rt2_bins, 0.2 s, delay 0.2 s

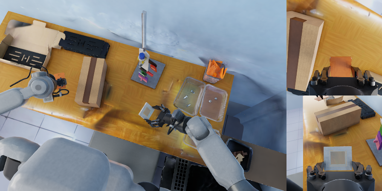R 352 -125 157, 11 71 -69, 97 -23 -8, 74. L 362 369 155, 31 19 -93, -48 88 2, 55. Camera 123 -169 1282, 26 9 -96, 31 -95 0

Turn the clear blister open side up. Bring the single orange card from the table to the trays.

0 141 104 141 149 119 138 162 132 86 128 129 128 95 215
